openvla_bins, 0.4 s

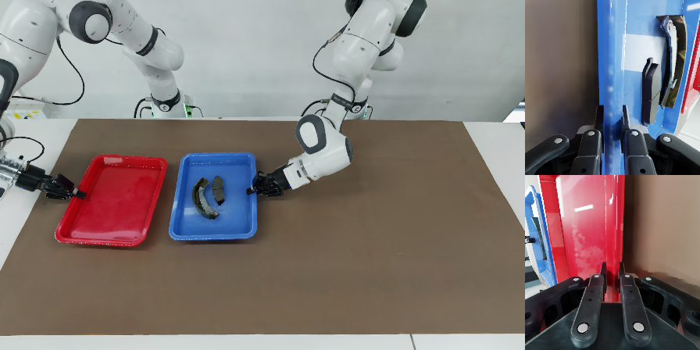R -585 67 959, 76 42 50, -65 43 62, 15. L -35 56 979, -80 37 47, -60 -46 -66, 16. Camera 861, 2 -59 -80

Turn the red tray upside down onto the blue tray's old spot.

126 90 73 128 130 126 0 92 126 128 128 125 125 0
